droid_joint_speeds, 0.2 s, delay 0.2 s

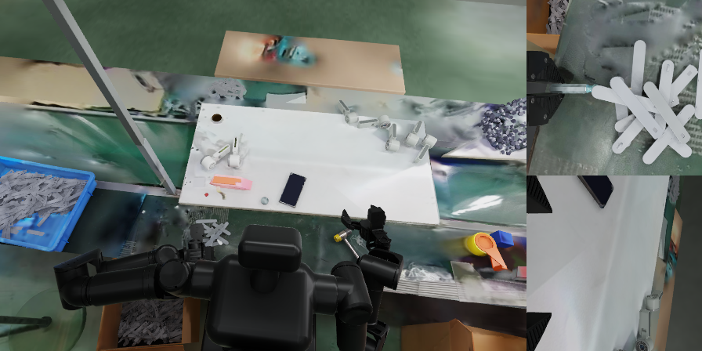R joints 27 -11 -35 -156 -4 68 42, 382 -353 123, 81 18 -56, 25 -97 5, 108. L joints 86 75 36 -162 121 10 75, 122 231 6, 2 1 -100, 22 -98 0, 11. Camera -113 2 1251, 47 3 -88, 9 -100 1

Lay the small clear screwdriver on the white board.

[0.00, 0.00, 0.00, 0.00, 0.00, 0.00, 0.00, 0.00, 0.00, -0.06, 0.09, -0.05, 0.09, 0.05, 0.05, 1.00]
